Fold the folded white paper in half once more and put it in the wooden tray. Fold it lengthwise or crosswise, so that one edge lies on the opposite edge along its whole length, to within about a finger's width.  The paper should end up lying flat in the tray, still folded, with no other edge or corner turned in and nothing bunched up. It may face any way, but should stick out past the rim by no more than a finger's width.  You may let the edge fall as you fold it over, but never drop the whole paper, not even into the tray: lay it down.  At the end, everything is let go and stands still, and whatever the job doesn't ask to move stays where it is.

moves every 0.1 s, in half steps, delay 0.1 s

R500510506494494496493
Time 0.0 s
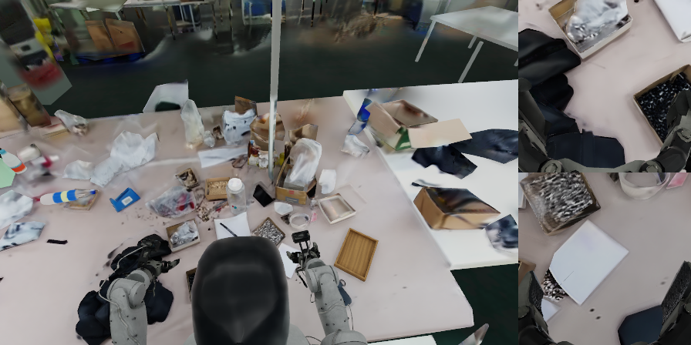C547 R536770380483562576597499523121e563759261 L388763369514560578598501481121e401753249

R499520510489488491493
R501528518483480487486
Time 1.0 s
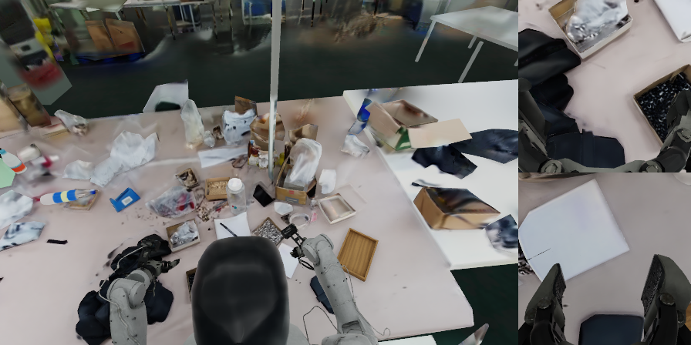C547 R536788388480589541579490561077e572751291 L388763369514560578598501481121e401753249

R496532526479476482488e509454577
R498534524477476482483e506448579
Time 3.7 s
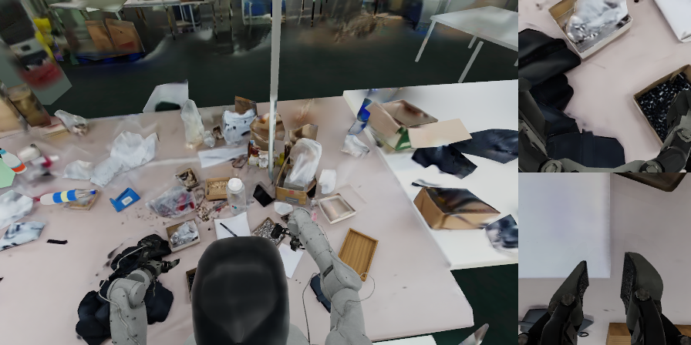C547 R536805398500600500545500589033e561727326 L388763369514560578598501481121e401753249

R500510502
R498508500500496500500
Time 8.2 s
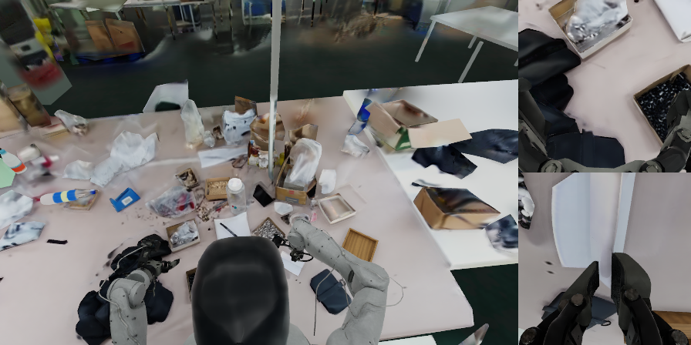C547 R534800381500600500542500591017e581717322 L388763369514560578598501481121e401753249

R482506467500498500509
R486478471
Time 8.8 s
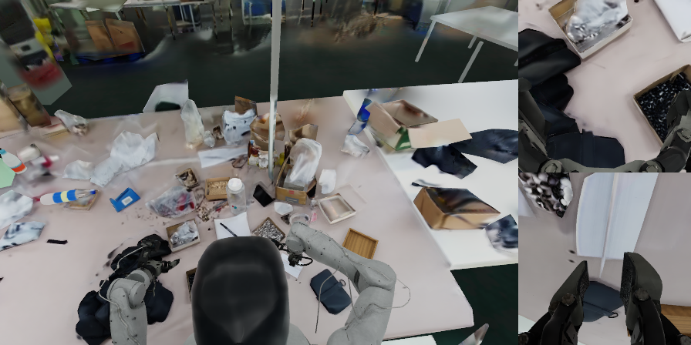C547 R531795374500600499534501594032e585712322 L388763369514560578598501481121e401753249

R516494503500464500500
R514494503500464500500
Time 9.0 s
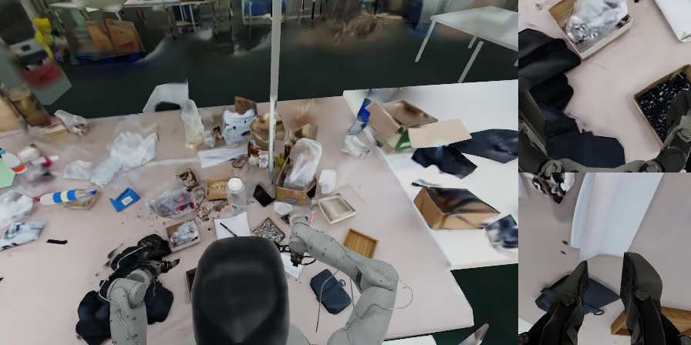C547 R533794374500600499520500598032e586711321 L388763369514560578598501481121e401753249

R516496503502466500500e510474503
R514498501500464500500e510472503
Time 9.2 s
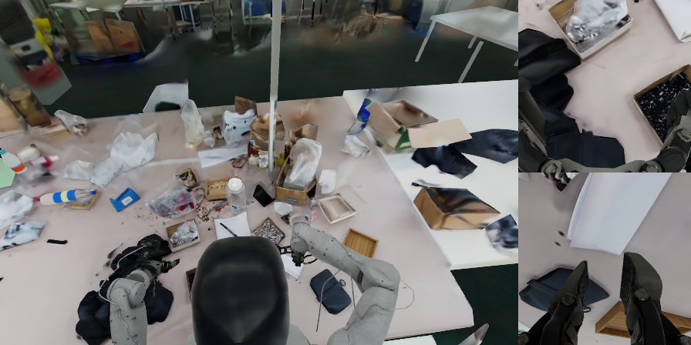C547 R534794374500600500507500600032e587709321 L388763369514560578598501481121e401753249

R520496503500464498500
R516498505502464500500
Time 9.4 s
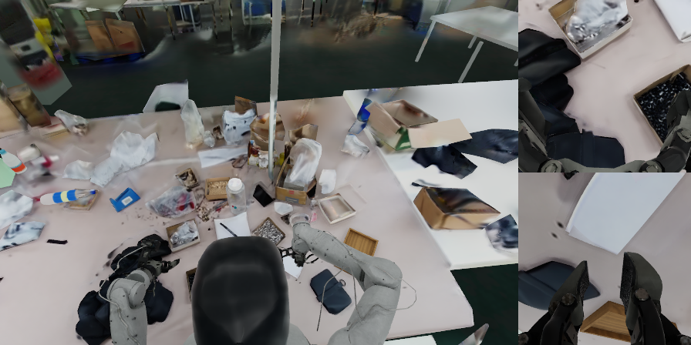C547 R536794374501600499493501600032e588707321 L388763369514560578598501481121e401753249

R514500503502464500500
R512502499500464500500
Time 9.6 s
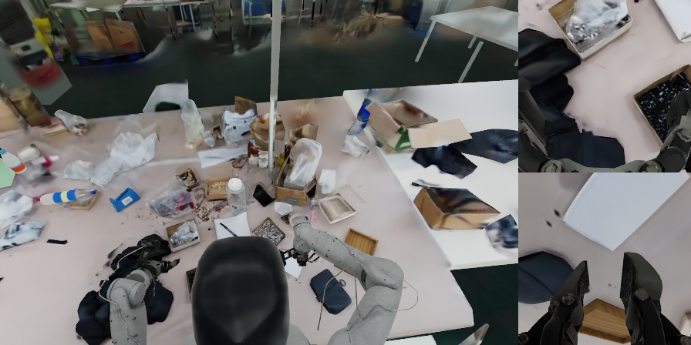C547 R538794375501600500479500598032e589707321 L388763369514560578598501481121e401753249

R512504499498464500500
R510508501498466500500e490428523
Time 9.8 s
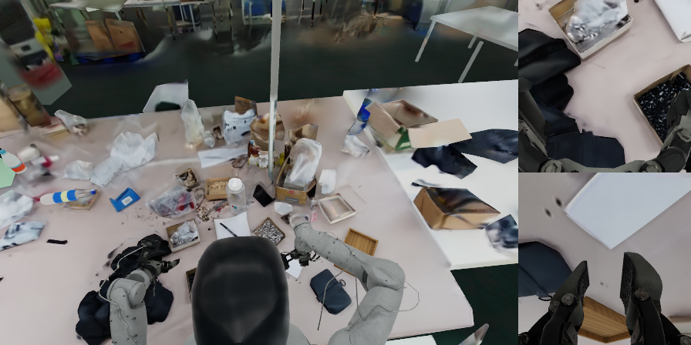C547 R538795375500600500466500594032e589705321 L388763369514560578598501481121e401753249

R518506507502464498500
R520506507502462496500
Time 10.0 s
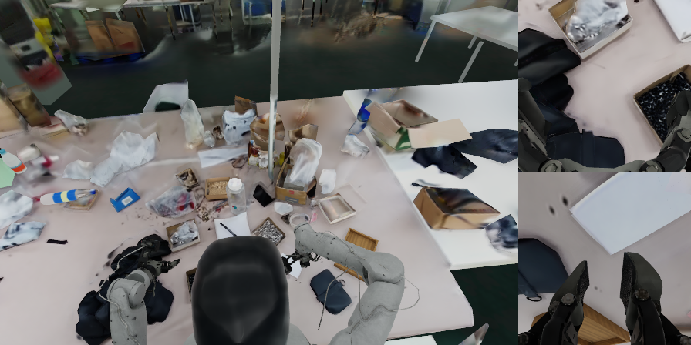C547 R539796374499600499454500589032e588699323 L388763369514560578598501481121e401753249

R516510503500464496500e483458517
R512512503500464498500
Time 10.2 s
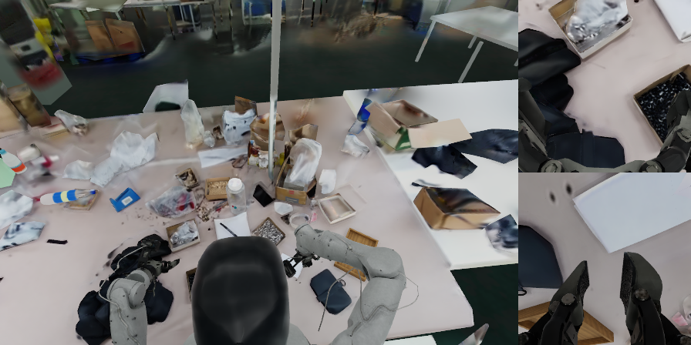C547 R540797375500600500442500581032e587694325 L388763369514560578598501481121e401753249

R512514505500464498500
R508516503500468500500
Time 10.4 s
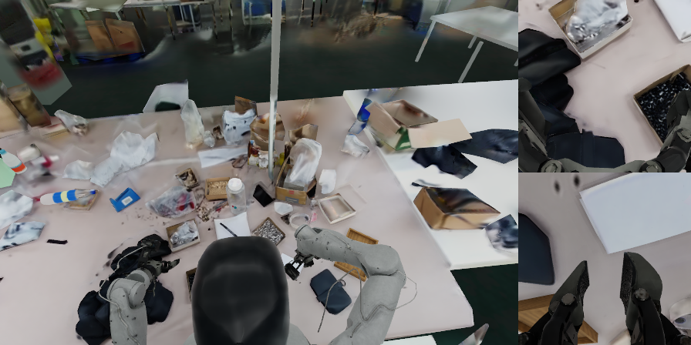C547 R541799375500600500431500573032e586692326 L388763369514560578598501481121e401753249

R504514502500472500500e475470516
R506510502500478498500e471462520
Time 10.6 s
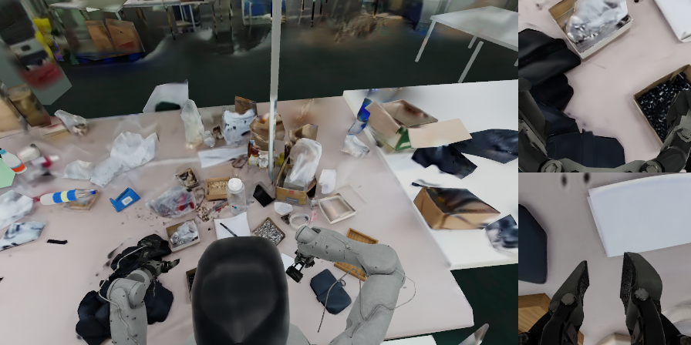C547 R541801375499600500423500564032e585691326 L388763369514560578598501481121e401753249

R512506507502478496500
R508510505502478498500
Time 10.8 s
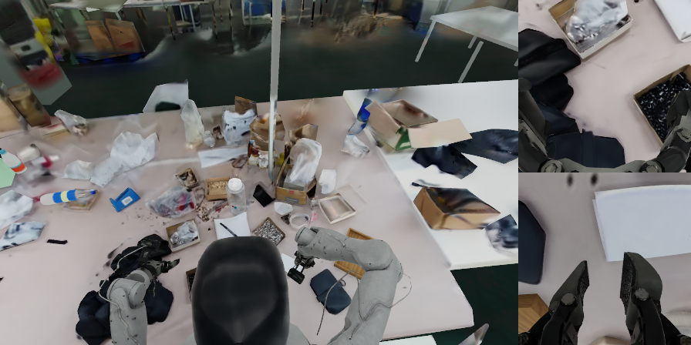C547 R542802375500600500418500558032e582688328 L388763369514560578598501481121e401753249

R506512502500478500500
R504506502500484500500e475480512
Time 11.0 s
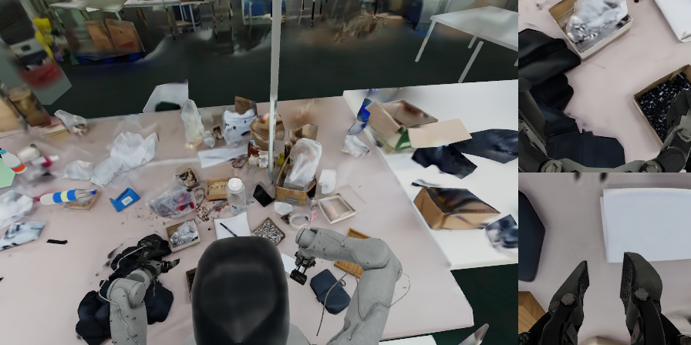C547 R542803375500600500414500550032e581687329 L388763369514560578598501481121e401753249

R504500504e479480511
R504496504
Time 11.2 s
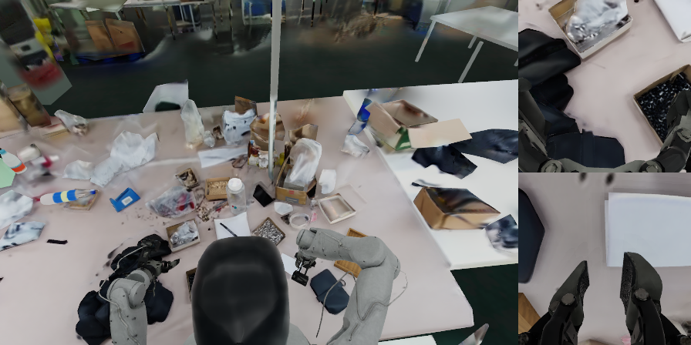C547 R542804375500600500412499547032e579686330 L388763369514560578598501481121e401753249

R500498504
R500498504
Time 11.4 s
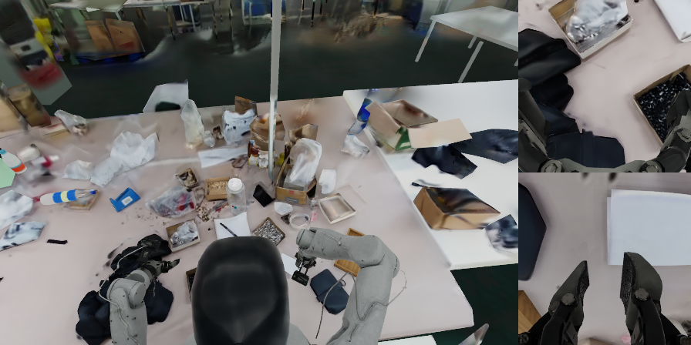C547 R543804375500600500411500546032e578685330 L388763369514560578598501481121e401753249

R500498504
hold
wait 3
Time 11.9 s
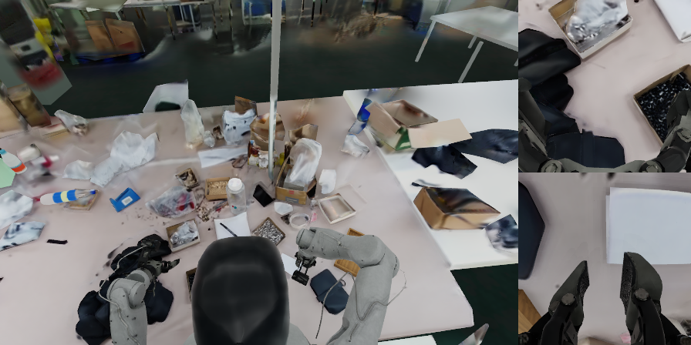C547 R543804375500600501411500546032e578685330 L388763369514560578598501481121e401753249

R496504498
R494508494
R494510494
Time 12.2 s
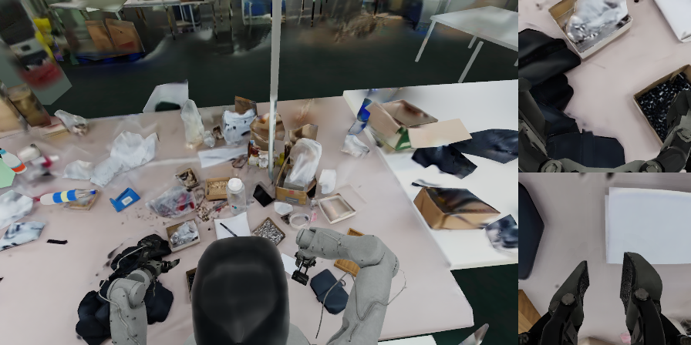C547 R543804375500600501411500546032e578685330 L388763369514560578598501481121e401753249

R491512491498498500500e483496509
R489512491e479494509
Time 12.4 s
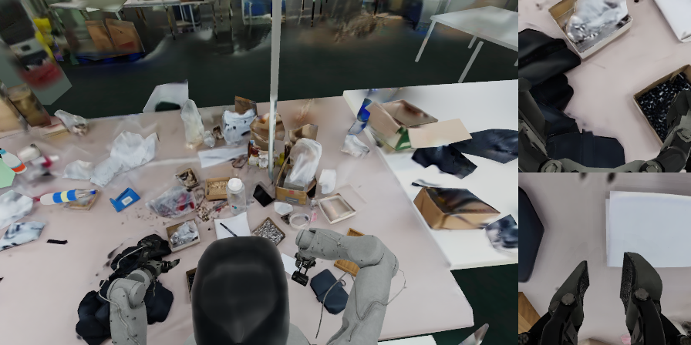C547 R542805374500600500411500546032e577685331 L388763369514560578598501481121e401753249

R496510496
R500510498
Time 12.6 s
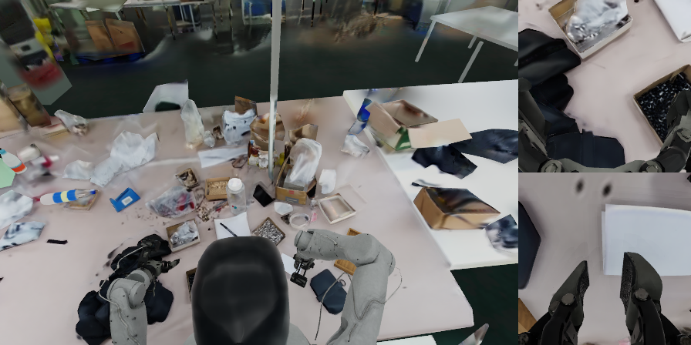C547 R541806374500600500411500546032e575685332 L388763369514560578598501481121e401753249

R500514498
R500512498
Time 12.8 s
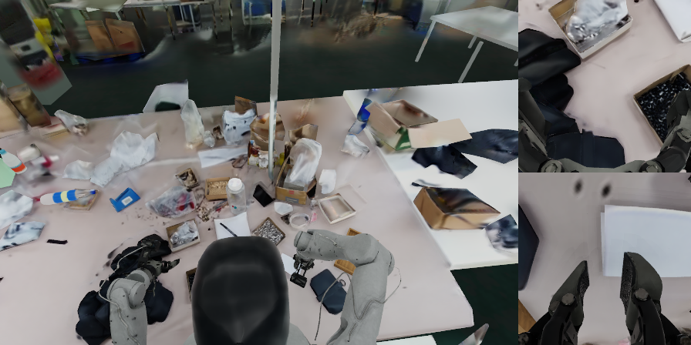C547 R541807374500600500411500546032e575685332 L388763369514560578598501481121e401753249

R500512498
R500500500
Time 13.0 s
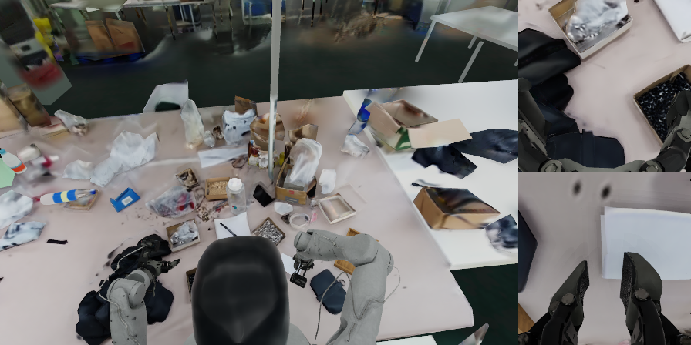C547 R541808374500600500411500546032e574686332 L388763369514560578598501481121e401753249

R500500500
hold
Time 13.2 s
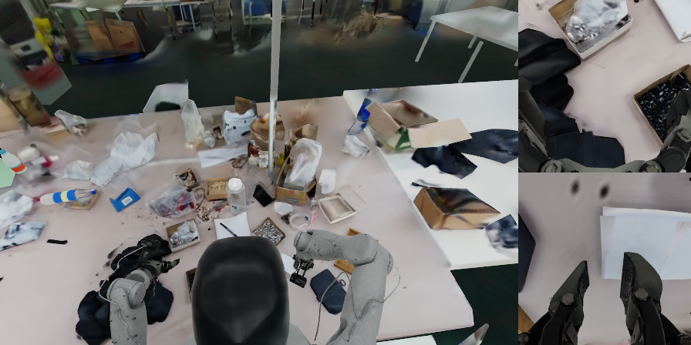C547 R541808374500600500411500546032e574686332 L388763369514560578598501481121e401753249

hold
R500502498500500500468
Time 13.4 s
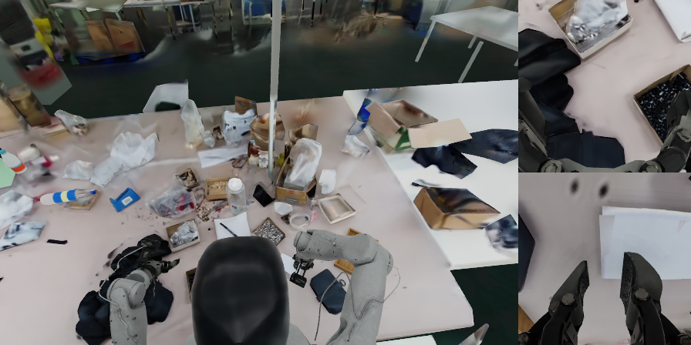C547 R540808374500600500411500546032e574686332 L388763369514560578598501481121e401753249

R500502498500500500468
R502502498500500500482
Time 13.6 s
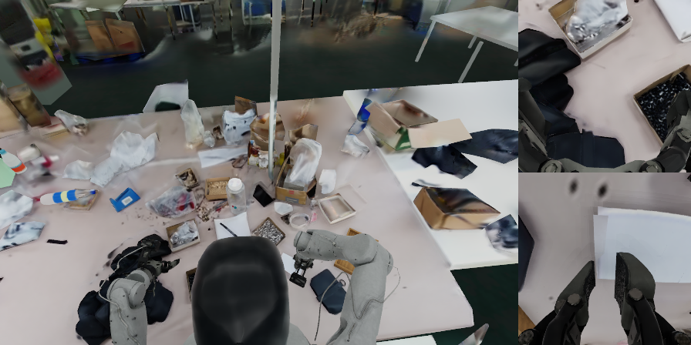C547 R541808374500600500411500546014e574686332 L388763369514560578598501481121e401753249

R500502498500500500492
R500502496500500500492
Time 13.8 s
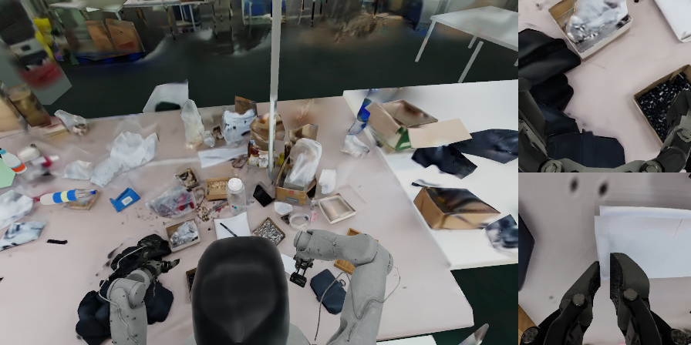C547 R541808374500600501411500546009e574686332 L388763369514560578598501481121e401753249

R500502496500500500492
hold
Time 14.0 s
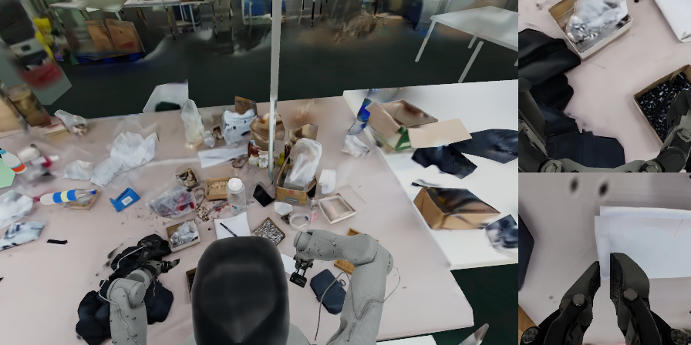C547 R541808374500600501411500546009e574686332 L388763369514560578598501481121e401753249

hold
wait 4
R504482500500510500492
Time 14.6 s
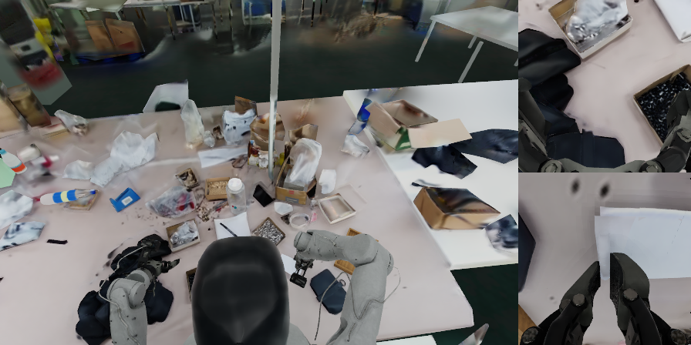C547 R541808374500600501411500546009e575686332 L388763369514560578598501481121e401753249

R510464501500520500493
R520442507502530500493
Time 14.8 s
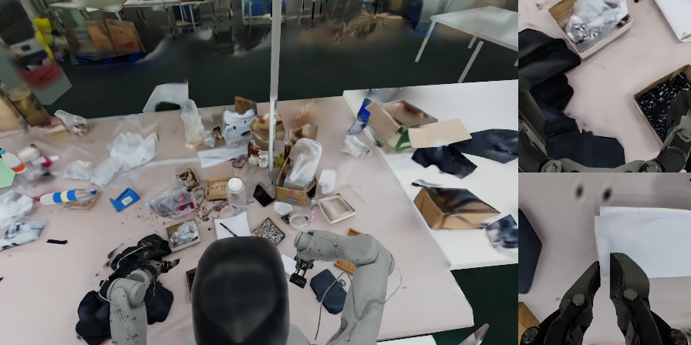C547 R541806373501600499414501550008e576685331 L388763369514560578598501481121e401753249

R525428512504536500493
R535432515504538502493e528450476
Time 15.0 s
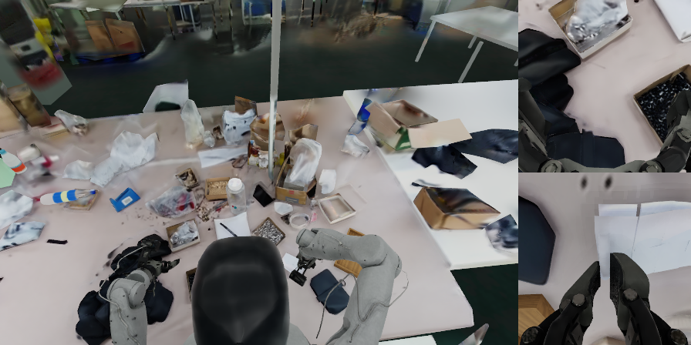C547 R544801373501600499420501561008e580682329 L388763369514560578598501481121e401753249

R541438515504538502493e520448479
R559446518504538496493
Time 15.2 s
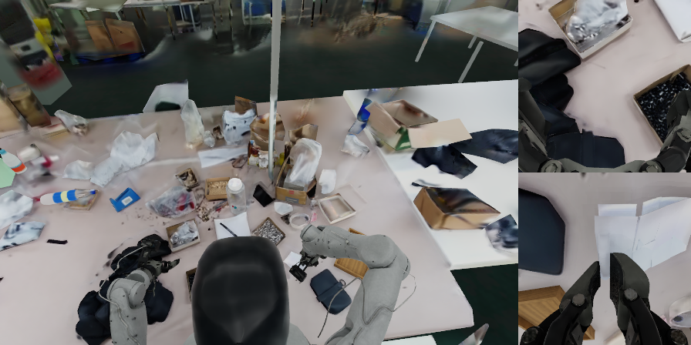C547 R547794373499600500430500572008e583678326 L388763369514560578598501481121e401753249

R563452515504538498493
R567458515504536500493
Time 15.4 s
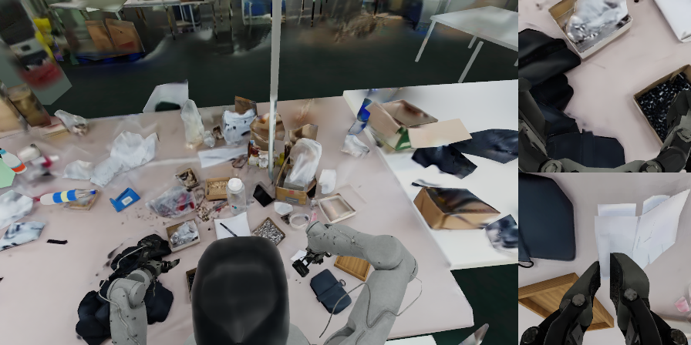C547 R551791374500600500438500579008e585675324 L388763369514560578598501481121e401753249

R569462515502536500493e514464479
R547474515502524498493e492464493
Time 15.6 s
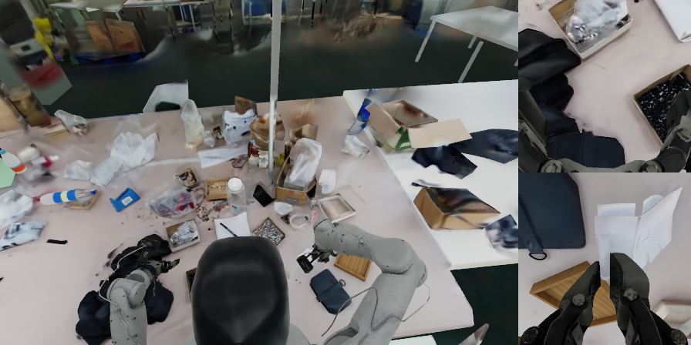C547 R559786374499600500452499588008e589672321 L388763369514560578598501481121e401753249

R553476520504522496493
R563476519504530498493
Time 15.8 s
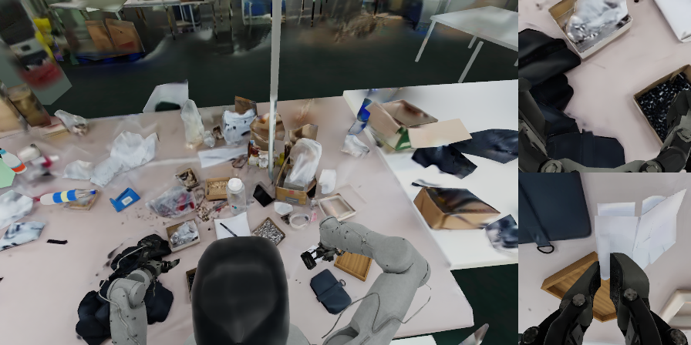C547 R564784375500600501460499592008e589669320 L388763369514560578598501481121e401753249

R557480516502524498493
R555482516502524498493e496482496
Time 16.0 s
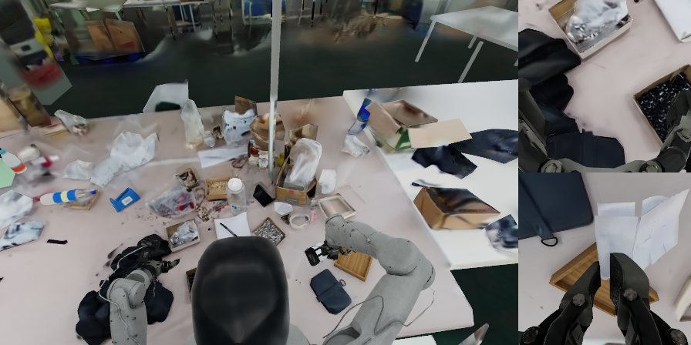C547 R570782376500600501469499595008e590669318 L388763369514560578598501481121e401753249

R567482519502530500493e494480496
R563484521504524496493
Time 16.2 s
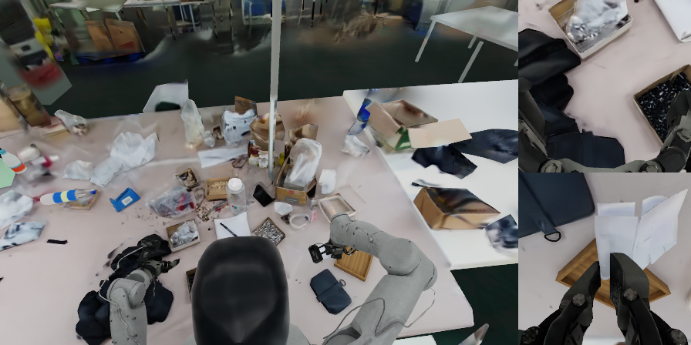C547 R575781377500600501479499598008e591667318 L388763369514560578598501481121e401753249

R561488520504524498493
R567492519502530500493
